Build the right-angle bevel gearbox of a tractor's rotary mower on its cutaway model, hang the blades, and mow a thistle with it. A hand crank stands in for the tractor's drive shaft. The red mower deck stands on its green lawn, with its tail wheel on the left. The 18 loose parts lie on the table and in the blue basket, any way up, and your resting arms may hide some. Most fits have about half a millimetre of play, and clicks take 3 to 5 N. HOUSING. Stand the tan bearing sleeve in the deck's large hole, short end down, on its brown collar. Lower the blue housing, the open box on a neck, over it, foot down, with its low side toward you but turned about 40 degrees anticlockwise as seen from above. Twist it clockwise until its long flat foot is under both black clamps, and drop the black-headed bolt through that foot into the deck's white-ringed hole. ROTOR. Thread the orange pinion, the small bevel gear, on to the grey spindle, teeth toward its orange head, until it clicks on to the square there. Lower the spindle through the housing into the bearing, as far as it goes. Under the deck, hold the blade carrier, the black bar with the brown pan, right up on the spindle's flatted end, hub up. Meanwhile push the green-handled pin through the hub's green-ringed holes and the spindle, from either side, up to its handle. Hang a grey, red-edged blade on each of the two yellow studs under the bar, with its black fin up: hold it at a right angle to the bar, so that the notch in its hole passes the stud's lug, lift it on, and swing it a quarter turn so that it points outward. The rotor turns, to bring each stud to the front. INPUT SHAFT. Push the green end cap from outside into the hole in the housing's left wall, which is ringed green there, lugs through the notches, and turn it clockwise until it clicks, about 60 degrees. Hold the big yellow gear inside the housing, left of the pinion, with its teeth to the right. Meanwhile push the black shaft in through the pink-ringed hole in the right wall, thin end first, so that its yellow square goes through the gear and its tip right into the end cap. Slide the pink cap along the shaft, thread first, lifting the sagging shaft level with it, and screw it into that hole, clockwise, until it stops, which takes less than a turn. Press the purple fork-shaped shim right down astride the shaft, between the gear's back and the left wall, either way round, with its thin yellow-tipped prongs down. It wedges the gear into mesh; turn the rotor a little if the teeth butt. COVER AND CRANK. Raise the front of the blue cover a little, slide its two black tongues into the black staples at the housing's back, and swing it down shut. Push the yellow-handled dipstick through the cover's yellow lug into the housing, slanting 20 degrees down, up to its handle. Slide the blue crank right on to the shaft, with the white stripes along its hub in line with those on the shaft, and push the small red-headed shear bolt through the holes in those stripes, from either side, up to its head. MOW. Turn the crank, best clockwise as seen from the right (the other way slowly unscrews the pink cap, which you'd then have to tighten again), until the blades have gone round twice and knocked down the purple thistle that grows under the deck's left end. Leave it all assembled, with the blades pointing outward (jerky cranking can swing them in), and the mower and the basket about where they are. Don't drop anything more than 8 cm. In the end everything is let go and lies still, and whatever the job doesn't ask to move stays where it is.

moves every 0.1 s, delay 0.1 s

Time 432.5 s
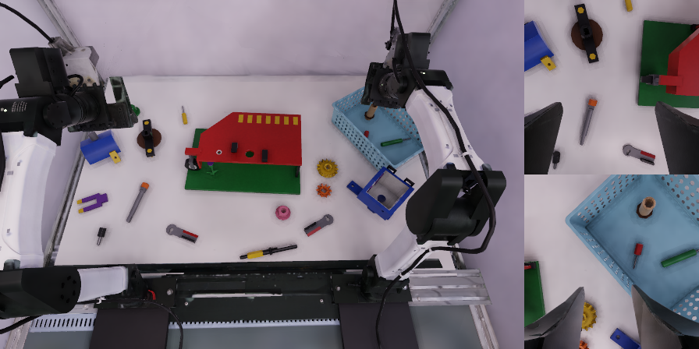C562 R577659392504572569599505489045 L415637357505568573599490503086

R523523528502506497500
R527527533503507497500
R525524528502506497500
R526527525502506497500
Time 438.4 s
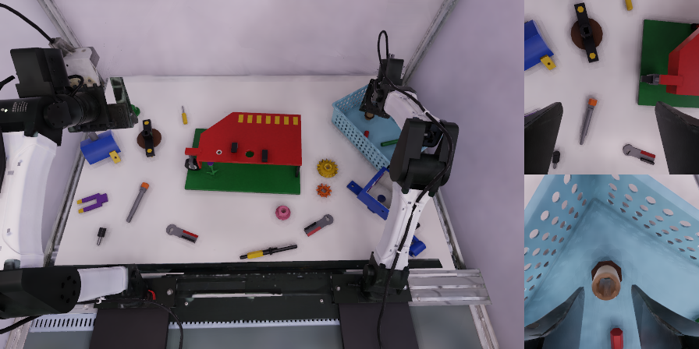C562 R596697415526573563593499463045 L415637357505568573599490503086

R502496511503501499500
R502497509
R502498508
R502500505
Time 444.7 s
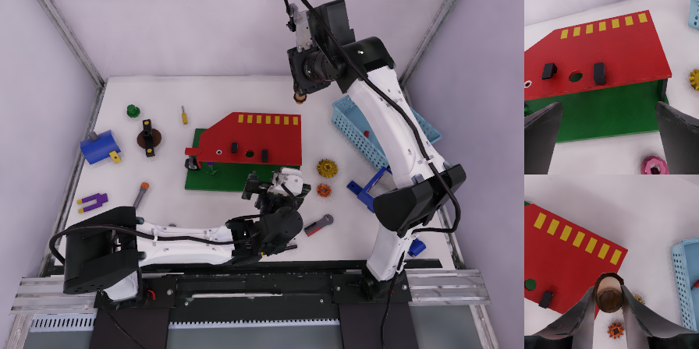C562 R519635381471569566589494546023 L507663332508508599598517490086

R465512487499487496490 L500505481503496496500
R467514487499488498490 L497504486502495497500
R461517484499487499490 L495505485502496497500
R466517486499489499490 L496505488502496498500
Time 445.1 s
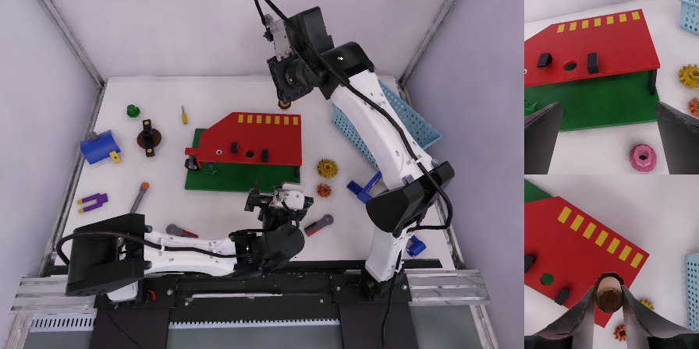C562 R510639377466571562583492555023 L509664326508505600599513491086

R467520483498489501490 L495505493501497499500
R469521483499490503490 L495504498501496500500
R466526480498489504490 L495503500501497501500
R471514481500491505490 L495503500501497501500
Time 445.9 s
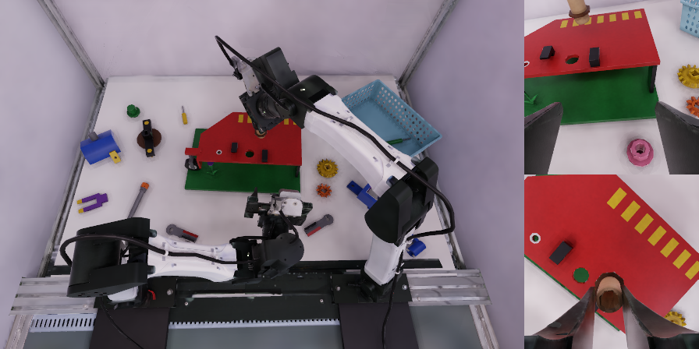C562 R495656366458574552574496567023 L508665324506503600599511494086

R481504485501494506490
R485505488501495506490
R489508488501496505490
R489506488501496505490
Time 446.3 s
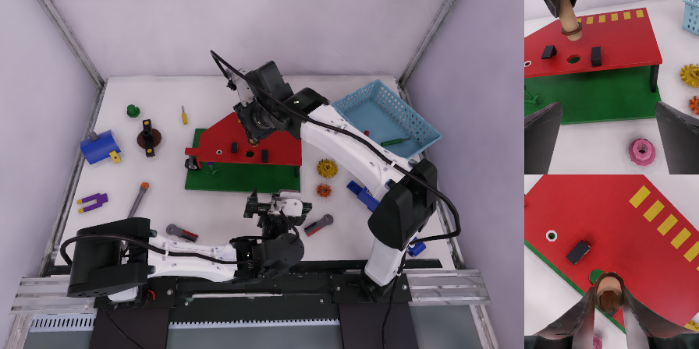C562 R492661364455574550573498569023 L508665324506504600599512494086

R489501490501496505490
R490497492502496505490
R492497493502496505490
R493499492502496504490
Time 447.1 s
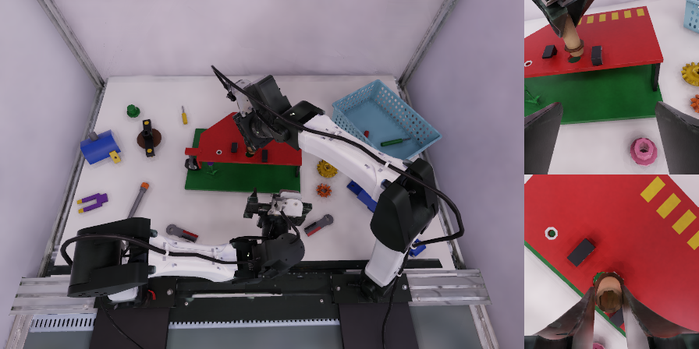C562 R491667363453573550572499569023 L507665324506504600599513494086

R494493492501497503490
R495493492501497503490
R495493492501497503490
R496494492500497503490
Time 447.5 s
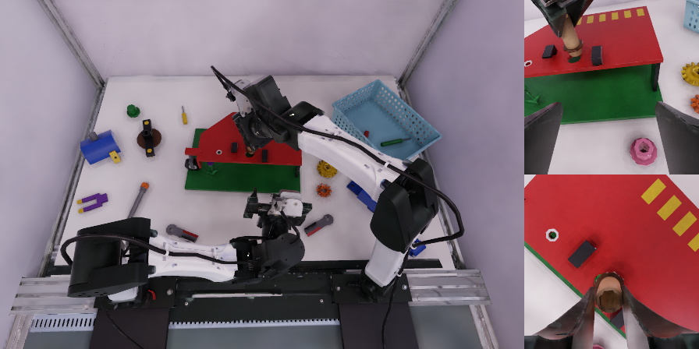C562 R490667363453573550572499570023 L507665324506504600599513494086

R496493492500497502490
R496494495500498502490
R498498497
hold
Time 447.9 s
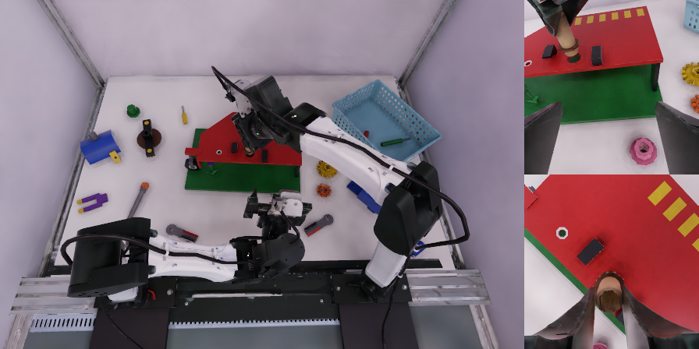C562 R489664361450571549570501571023 L507665324506504600599513494086

R501502500
R501502501
R501502501
R501502501
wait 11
R502504502499500499490
R503506503497500498490
R502509503497500498490
R501511503497500498490
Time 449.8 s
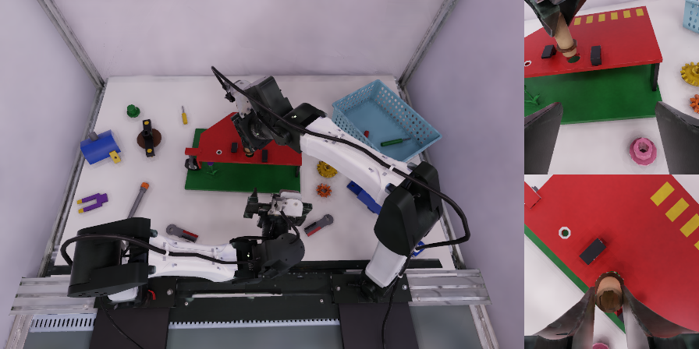C562 R489665361450571549570501571023 L508665324506504600599513494086

R500510502497499498490
R500510501
R500511501
R500510501
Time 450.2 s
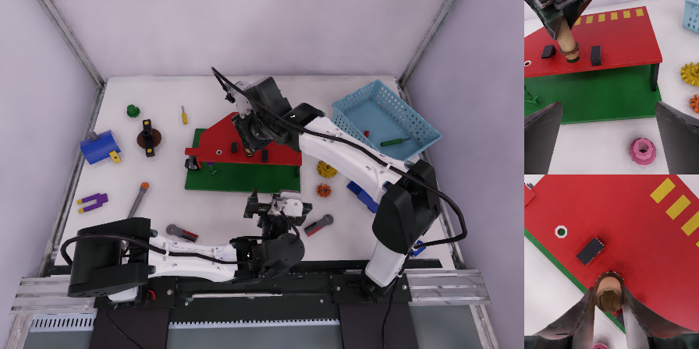C562 R489666361450572548570501571023 L508665324506504600599512494086

R500510501
R500509501
R499509501
R499508501
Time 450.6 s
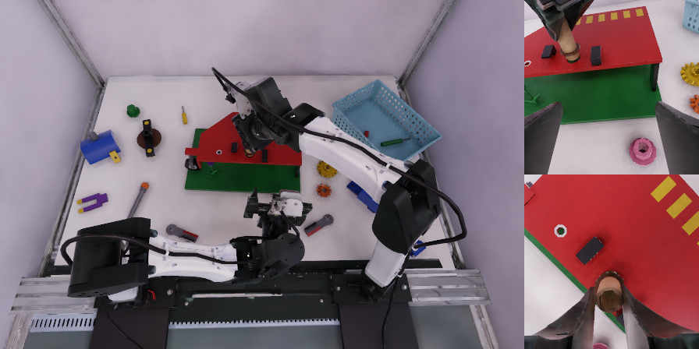C562 R490667361450573547570502571023 L508665324506504600599512494086

R499506501
R500503500
hold
hold
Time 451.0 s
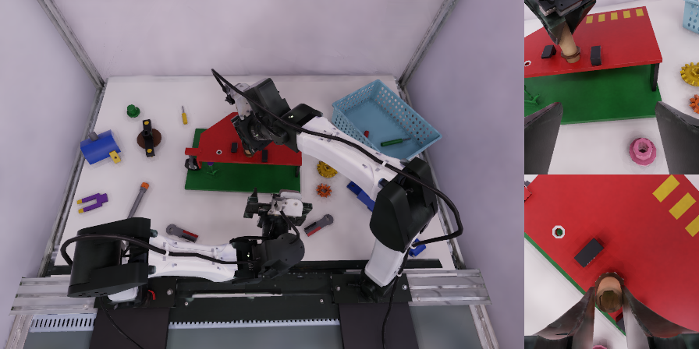C562 R489669362450573547570502571023 L508665324506504600599512494086

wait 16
R501503498
R500505498
R500508498
R501508498
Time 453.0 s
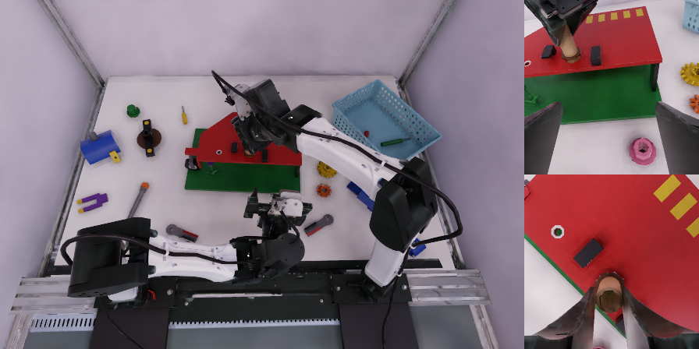C562 R489670362450573547570502572023 L508665324506504600599512494086

R501506498
R501503498
R501504498
R502507497499500498490
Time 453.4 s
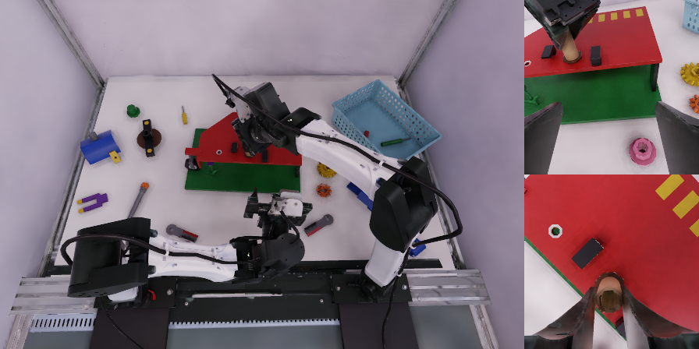C562 R489671362450573547570502572023 L508665324506504600599512494086

R503510496498500497490
R503511496497500497490
R504514496497500497490
R505516495496500496490
R505519494495500495490
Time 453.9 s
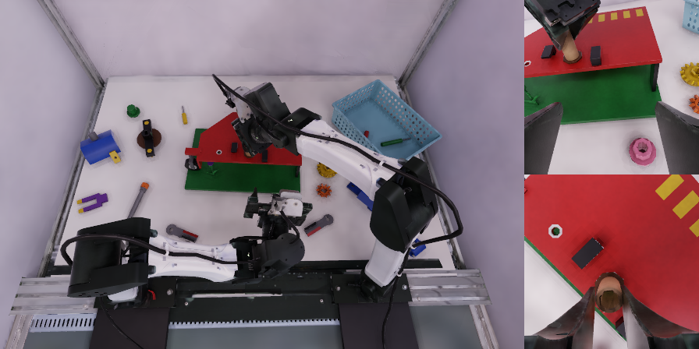C562 R489671362450573547570502572023 L508665324506504600599512494086

R505521493495500495490
R506523493494500494490
R507526492494500494490
R508529491493500493490
R508530491493500493490
R500500500500500500490
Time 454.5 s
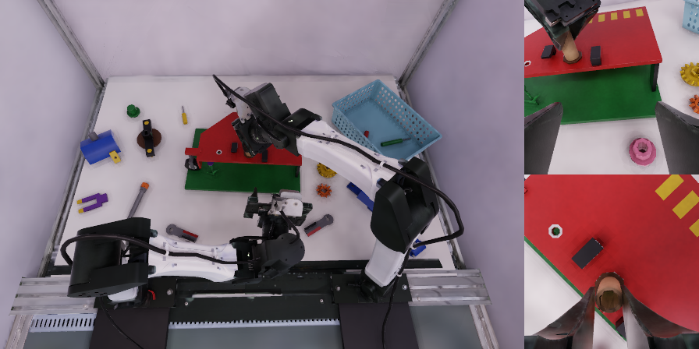C562 R489671362450573547570502572023 L508665324506504600599512494086

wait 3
R500501499500500500514
R500501499500500500514
R500501500500500500513
R499497501
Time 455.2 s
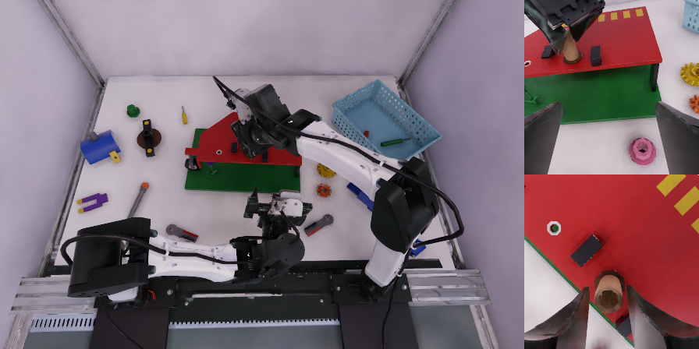C562 R490673361451574546570502572036 L508665324506504600599512494086

R497494504
R496494504
R497494504
R500488500
R503481498
R503482497
R503482497
R502482498
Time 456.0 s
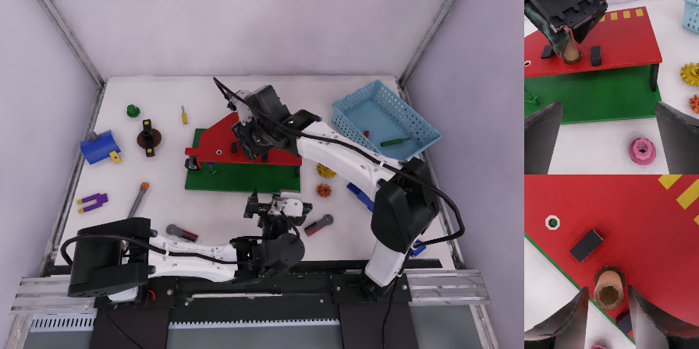C562 R491672360451574546570502572036 L508665324506504600599512494086

R501484499
R501486499
R500487499
R499488500
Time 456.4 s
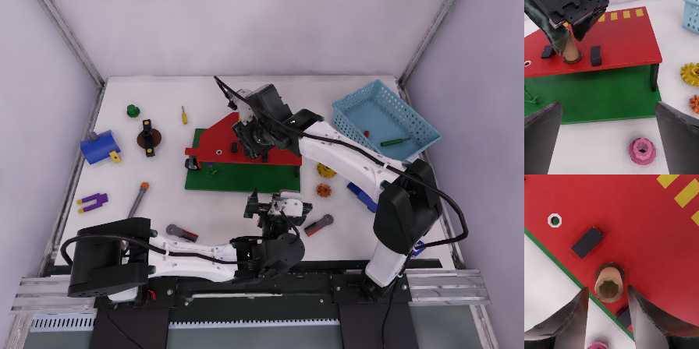C562 R491671359451574546570502572036 L508665324506504600599512494086

R499491502
R499496502
hold
R499502500
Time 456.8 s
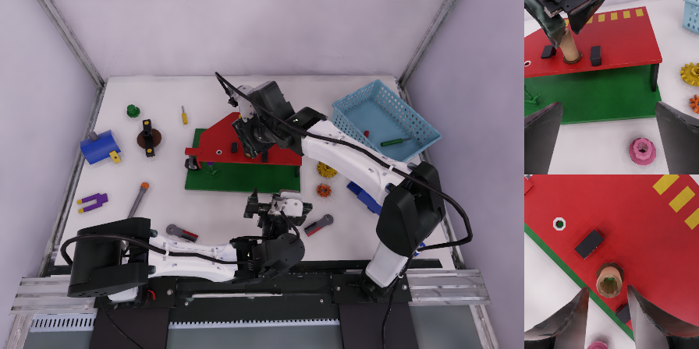C562 R491668360450572547569502572036 L508665324506504600599512494086

hold
R500502500
R500502501
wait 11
R510492498499503500500
R520482495499506500500
R533475494498511501495
R543469494499516502495
R548465494500519504500
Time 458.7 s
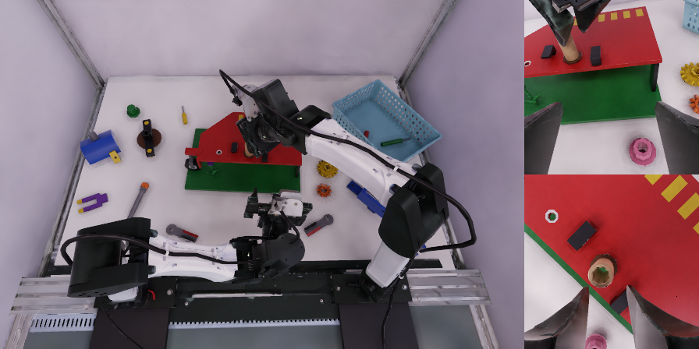C562 R497665360453573549573502568032 L508665324506504600599512494086

R550469492500521504500
R550479489499521503500
R550488487497520502500
R551496485496520501500
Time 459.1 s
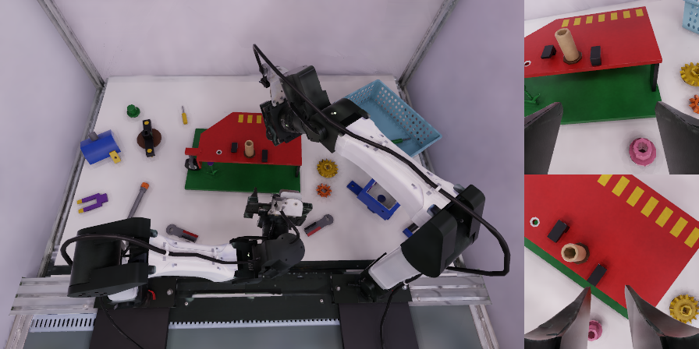C562 R510652360458568560584504554032 L508665324506504600599512494086

R552498486495521501500
R553499485496521501500
R553502485496521501500
R554506483496521500500
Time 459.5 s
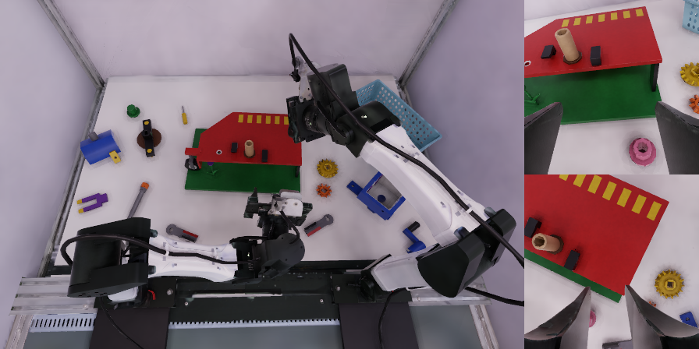C562 R524647358467567567592507538032 L508665324506504600599512494086

R554508483495521500500
R539511486495516500500
R538513485495516500500
R539516483495516499500
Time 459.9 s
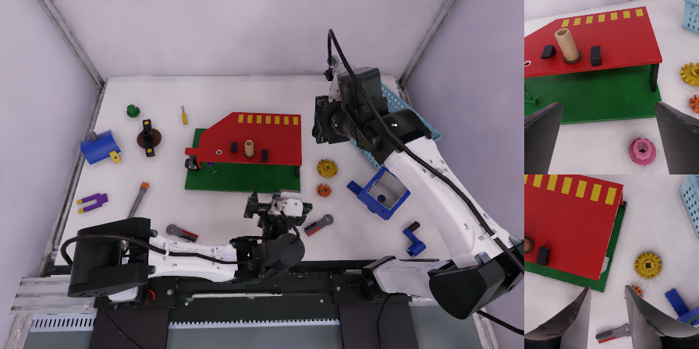C562 R537645356478566571597508523032 L508665324506504600599512494086

R547517480494518499500
R539514484495516499500
R539514482496516499500
R538518480495516499500
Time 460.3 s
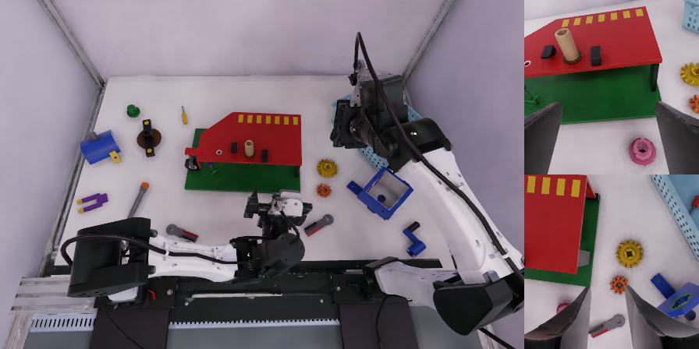C562 R549646353488567573599508509032 L508665324506504600599512494086

R545522476494519499500
R537518481495516499500
R535518479495516499500
R535521477495516499500
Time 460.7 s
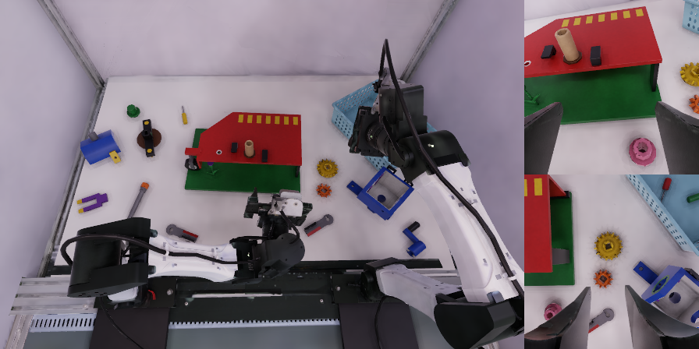C562 R560647349498567574600508495032 L508665324506504600599512494086

R541526473494519499500
R545527469494521499500
R543526468494522499500
R539526468494521499500
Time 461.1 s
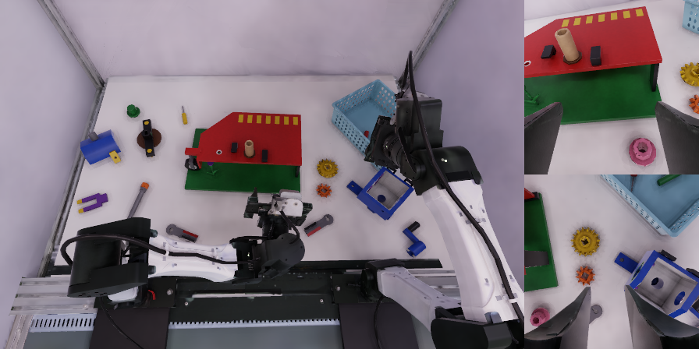C562 R572651342511569572597508478032 L508665324506504600599512494086

R538529467493521499500
R536533466493522499500
R533533467493520500500
R530536468493521499500
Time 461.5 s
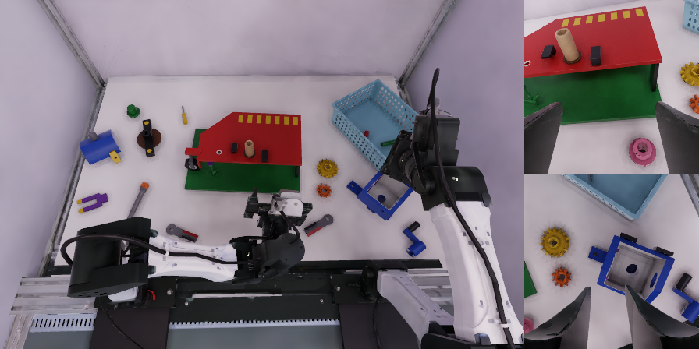C562 R583656334525570567591506460032 L508665324506504600599512494086

R529538469494522499500
R525538473494521499500
R520539479495519498500
R516535487497516498500
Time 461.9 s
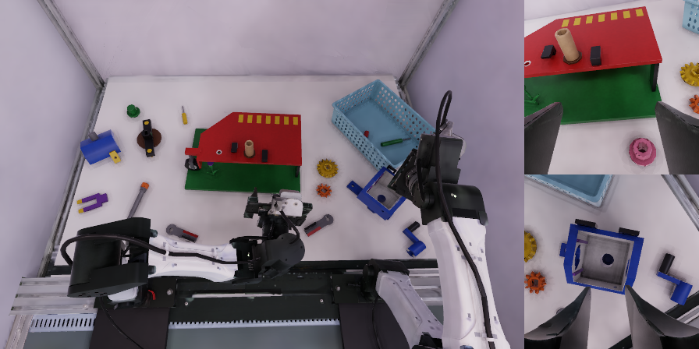C562 R590664327536572559583504445032 L508665324506504600599512494086

R512534492498514497500
R511529495499512497500
R509522497500510497500
R507518498500508497500
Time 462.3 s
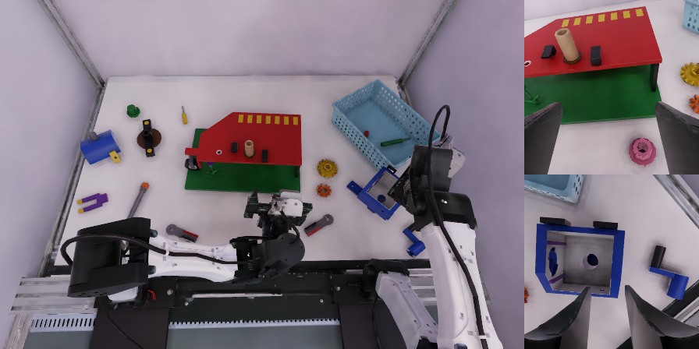C562 R592671325543572554578501437032 L508665324506504600599512494086

R506517498500507498500
R505518497499507498500
R505519495499507498500
R505519495499507498500
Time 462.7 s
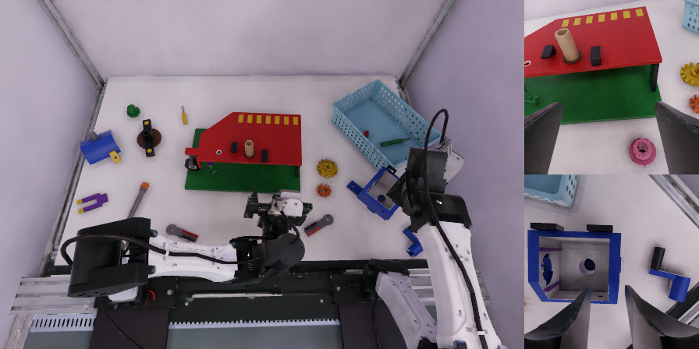C562 R593673325545571553575501434032 L508665324506504600599512494086

R505519495499507497500
R505516496499506498500
R504513496499505498500
R504511496499504498500
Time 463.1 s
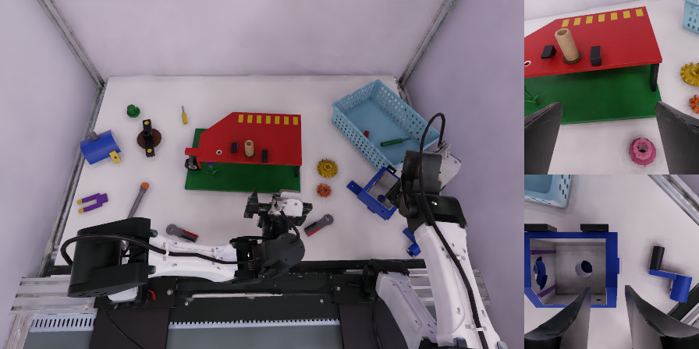C562 R594675325547571552574501432032 L508665324506504600599512494086

R503511495499504498500
R503511495498503499500
R503511495498503499500
R502510495498503499500
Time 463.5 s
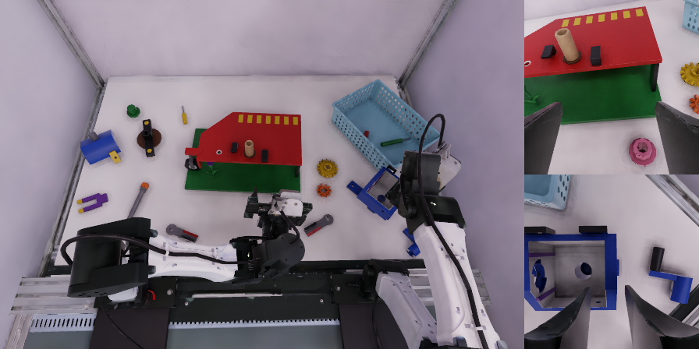C562 R594677324548571551573500431032 L508665324506504600599512494086

R502506497
R501502499
hold
hold
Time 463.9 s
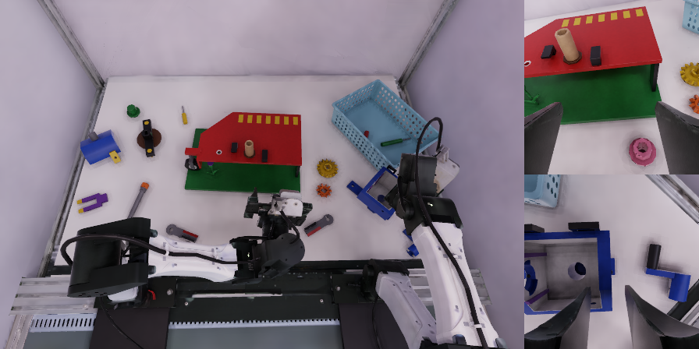C562 R595678324551571550571499429032 L508665324506504600599512494086

hold
hold
R503509503498498501500
R505517505497498501500
R506521506497497501500
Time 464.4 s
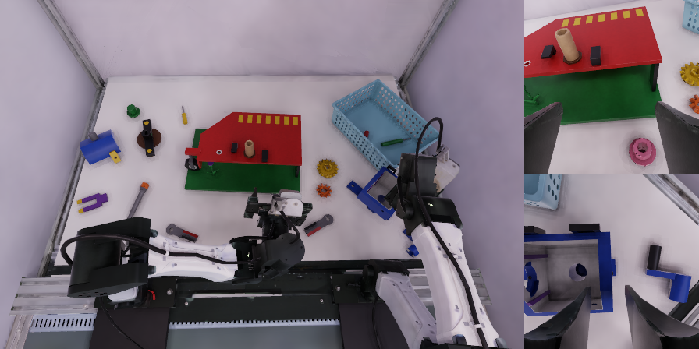C562 R595679324551570550570499429032 L508665324506504600599512494086

R505523507497497502500
R503518509500497502500
R503513510501497502500
R502511510502497501500
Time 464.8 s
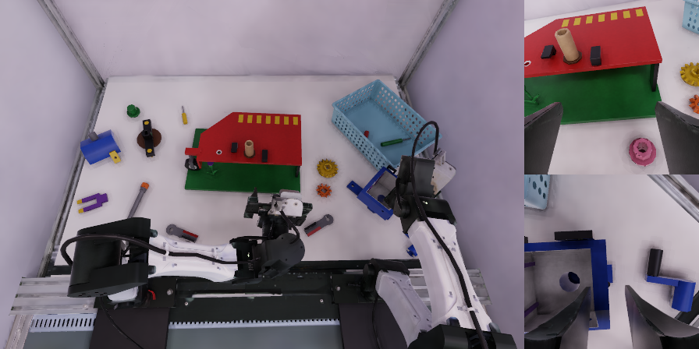C562 R597686325551572548570498429032 L508665324506504600599512494086

R502510509501497501500
R501507507
R501507506
R501508505500498502500
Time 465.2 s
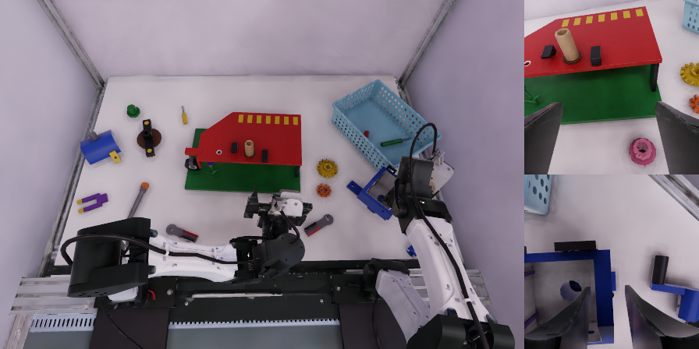C562 R598687327551571549570498429032 L508665324506504600599512494086

R502510505
R501509503
R500506503
R498503502500497501500
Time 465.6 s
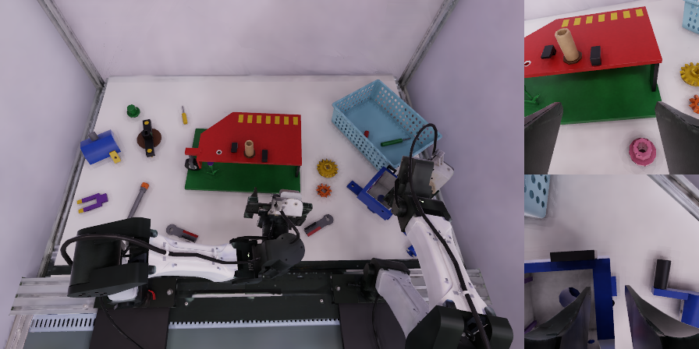C562 R599690328551571548570498428032 L508665324506504600599512494086

R498503501500497501500
R498503501
R498502500
R498501501
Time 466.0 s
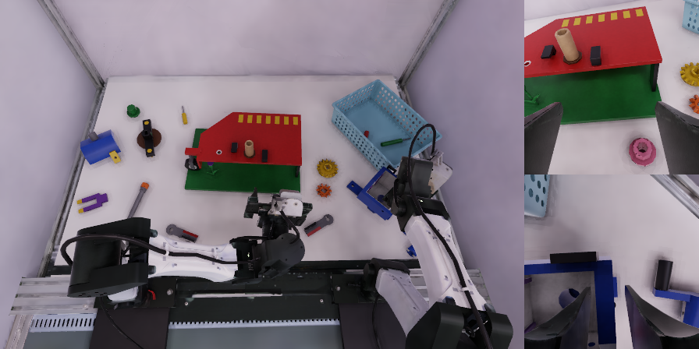C562 R599690328551571549570498429032 L508665324506504600599512494086

hold
hold
hold
hold
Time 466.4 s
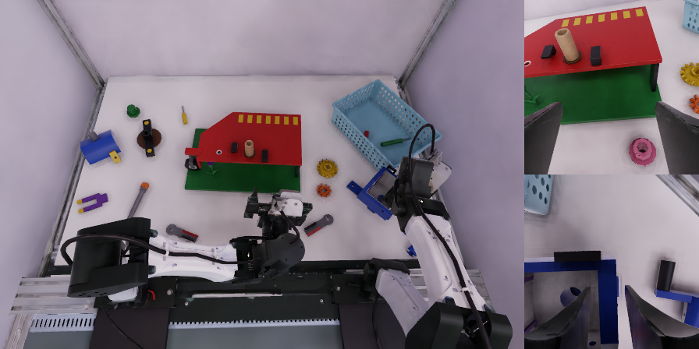C562 R598690328549572549572499430032 L508665324506504600599512494086

R500500500500501500468
R500500500500501500468
R501500500500501500479
R501500499499501500489
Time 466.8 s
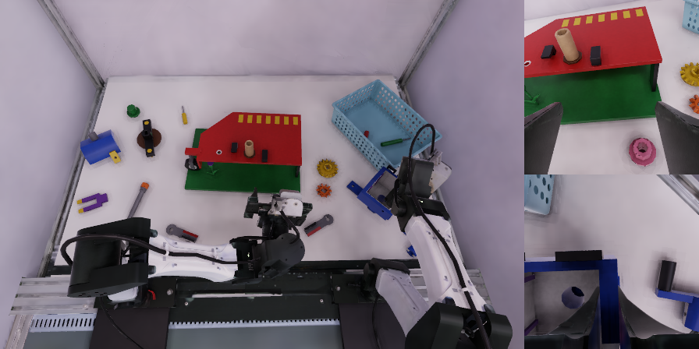C562 R598690328549572550572499430012 L508665324506504600599512494086

R501501499499501500489
R501501499499500500489
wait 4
R500489499
R499478500501500500490
R499471500
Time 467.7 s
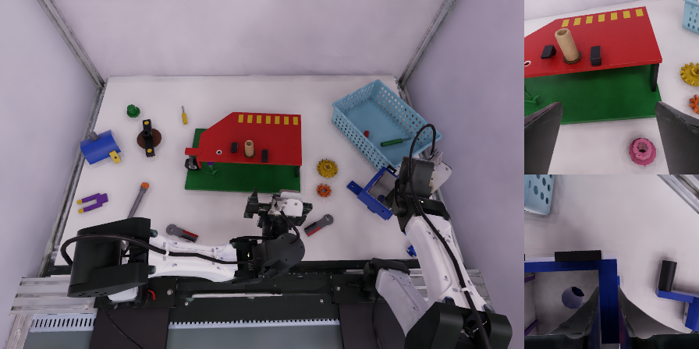C562 R598690328549572549571499430012 L508665324506504600599512494086

R499466501
R500464506503500499490
R501462510506500499490
R502467512507500498490
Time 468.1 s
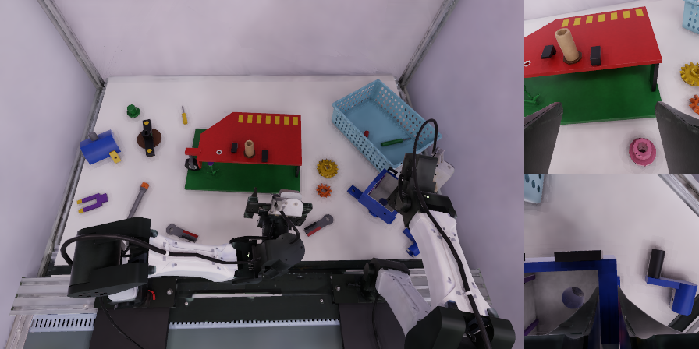C562 R598686325548576544572496430012 L508665324506504600599512494086

R502473512508500498490
R502478512508500498490
R502479512508500498490
R502478513509501498490
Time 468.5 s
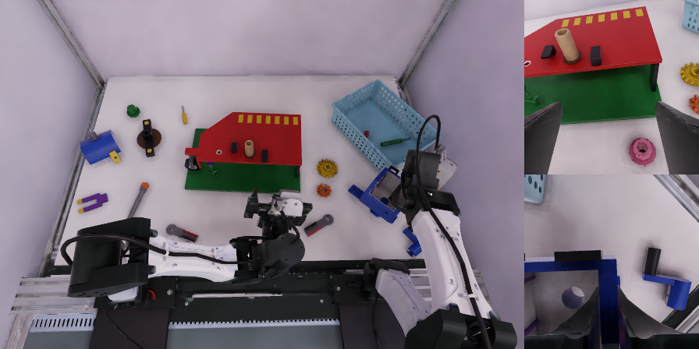C562 R598685325548577543572495431012 L508665324506504600599512494086

R503478514509501498490
R503479514509501498490
R502483511507500499490
R501489508505500499490
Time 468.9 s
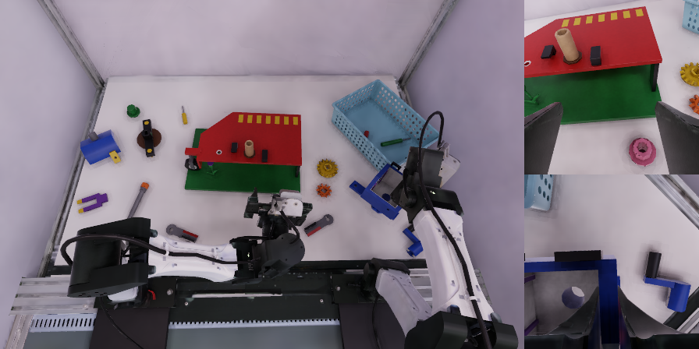C562 R598681327548574547572497430012 L508665324506504600599512494086

R501495505504500500490
R500498504
R500499503
hold
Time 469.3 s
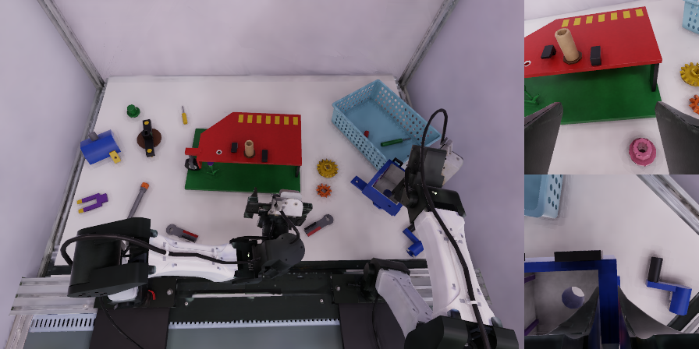C562 R598679328549572549572499430012 L508665324506504600599512494086

hold
hold
R500502499
R499502499
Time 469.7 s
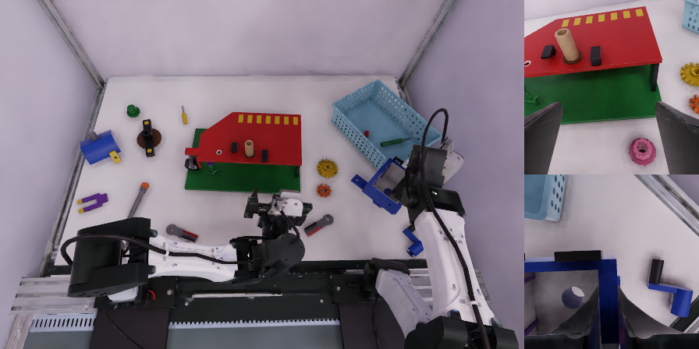C562 R598679329549572550572499431012 L508665324506504600599512494086

R499503499
R499502499
R499502499
R499503499
R499502499
R499502499
R499502499
R499502499
R500502499
R497488501496496499490
R494474504494491498490
R492457505492486497490
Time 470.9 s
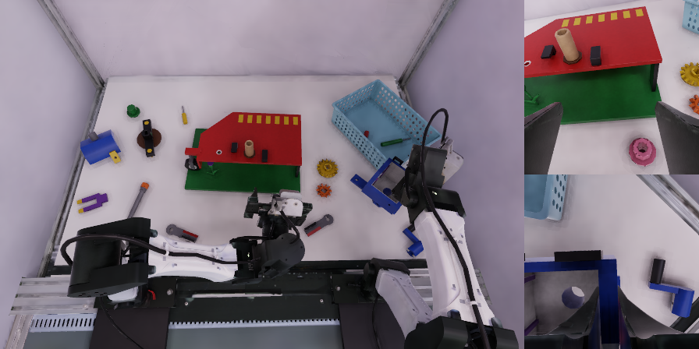C562 R598678328548573549573499431012 L508665324506504600599512494086

R491446506491483495490
R486446506490480496490
R481453504488478496490
R473463508488475498490
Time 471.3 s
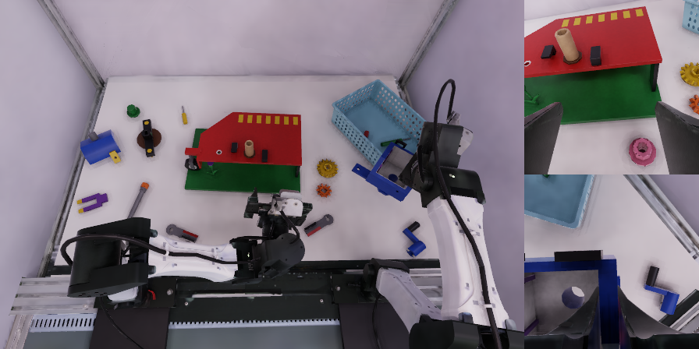C562 R595659334543571556582495443012 L508665324506504600599512494086

R468469512489474500490
R465475517492474501490
R463478520494475502490
R471485514495480502490
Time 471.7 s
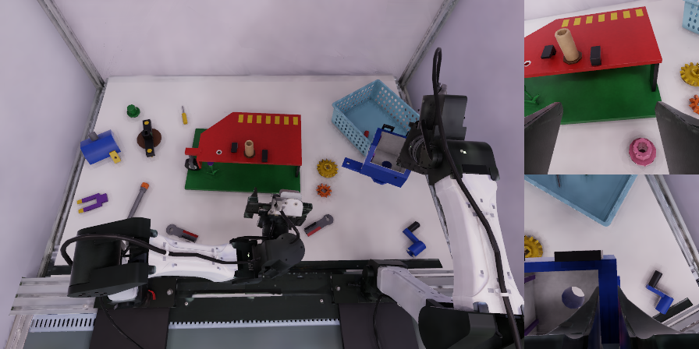C562 R586649340529574561593494463012 L508665324506504600599512494086

R469487515496481502490
R467488517497481502490
R470489515497483502490
R466489518498482503490
